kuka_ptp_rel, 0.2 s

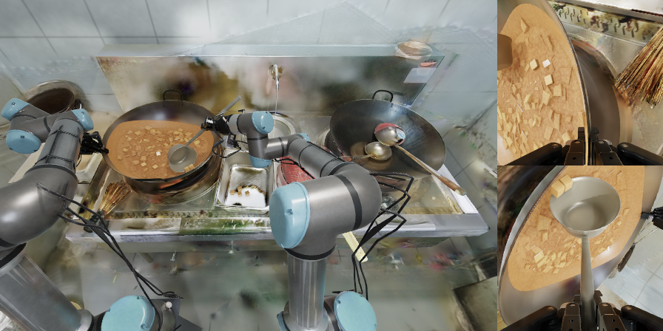R joints 103 -65 94 -172 -51 29, 658 153 328, 47 76 -46, -31 63 71, 16. L joints 115 -65 77 -102 -119 1, 602 591 245, 21 -44 -88, -35 80 -48, 8. Camera -75 -14 965, 63 -1 -77, -2 -100 0

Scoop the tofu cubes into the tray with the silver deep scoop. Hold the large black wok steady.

R: PTP_REL {A1 1.68, A2 -1.81, A3 0.62, A4 1.68, A5 -1.45, A6 1.03}
R: GRIP(0.0)
L: GRIP(0.5)
